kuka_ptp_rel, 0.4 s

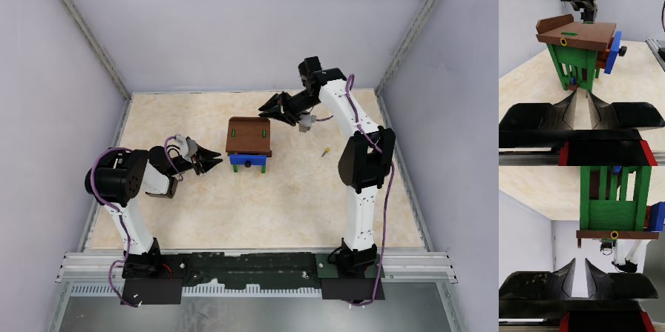R joints 14 124 120 -67 -46 114, 440 -48 227, 4 75 -66, -100 4 0, 19. L joints -7 114 31 86 63 -1, 351 113 101, 35 -94 3, -94 -35 -1, 22. Camera -108 -19 862, 48 3 -88, 0 -100 -3

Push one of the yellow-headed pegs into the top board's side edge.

R: PTP_REL {A1 -0.76, A2 -0.24, A3 2.34, A4 -3.23, A5 1.19, A6 -1.26}
R: GRIP(28.7)
L: PTP_REL {A1 0.99, A2 -7.20, A3 -4.01, A4 -5.14, A5 -3.99, A6 -1.52}
L: GRIP(28.9)
